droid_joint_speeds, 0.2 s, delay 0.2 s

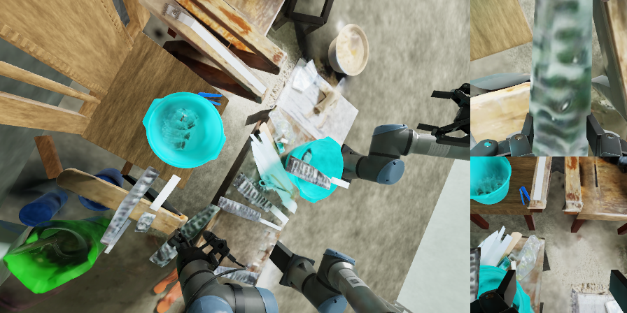R joints -72 -54 -111 -77 81 14, 380 -366 439, 49 -1 -87, 1 -100 2, 88. L joints -84 -121 -82 -68 90 117, 690 246 128, 0 0 -100, -93 37 0, 50. Camera 927 -9 722, -42 -7 -91, -80 -44 40

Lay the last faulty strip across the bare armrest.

[0.00, 0.00, 0.00, 0.00, 0.00, 0.00, 0.00, -0.02, -0.17, 0.23, -0.06, 0.00, -0.39, 0.89]
